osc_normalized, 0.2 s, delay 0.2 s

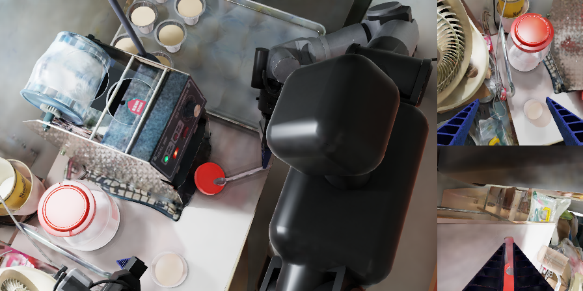R 135 -101 52, -23 68 -70, -28 64 72, 13. L 352 322 314, 58 -15 -80, -25 -97 0, 103. Camera 139 238 1221, 11 -28 -95, -93 -36 0

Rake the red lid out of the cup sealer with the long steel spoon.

[0.051, -0.014, 0.188, 0.006, -0.147, 0.017, 1.00, 0.000, 0.000, 0.000, 0.000, 0.000, 0.000, -1.00]
